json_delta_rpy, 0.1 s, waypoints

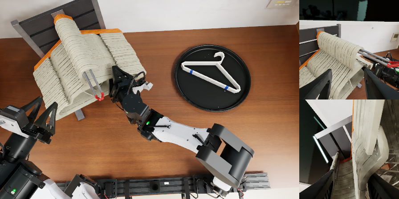R 378 128 264, 90 43 -1, -20 39 -90, 46. L 223 280 395, 92 -39 -6, -39 -92 7, 46. Camera 24 13 900, 36 -1 -93, -5 -100 -1

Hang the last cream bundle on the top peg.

{"right": {"position": {"x": -2.0, "y": -0.6, "z": -0.3}, "rotation": {"roll": -0.1, "pitch": 0.1, "yaw": 0.3}}, "left": {"position": {"x": 0.1, "y": 0.1, "z": -0.3}, "rotation": {"roll": 0.1, "pitch": -0.2, "yaw": 0.0}}}
